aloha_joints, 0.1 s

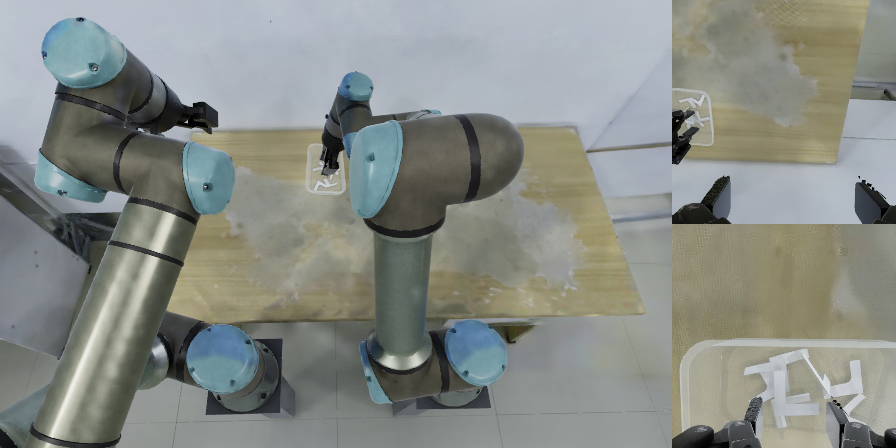R joints 98 -64 107 -138 -76 -84, 562 44 41, 3 26 -97, -100 -4 -4, 48. L joints 73 -126 113 -103 -83 -15, 371 293 415, 45 0 -89, -2 100 -1, 87. Camera -153 26 994, 48 -1 -88, -2 -100 0
[1.280, -2.202, 1.972, -1.801, -1.453, -0.270, 1.00, 1.702, -1.112, 1.860, -2.401, -1.321, -1.462, 0.54]

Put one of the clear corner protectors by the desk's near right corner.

[1.280, -2.202, 1.972, -1.801, -1.453, -0.270, 1.00, 1.705, -1.106, 1.863, -2.410, -1.322, -1.458, 0.55]
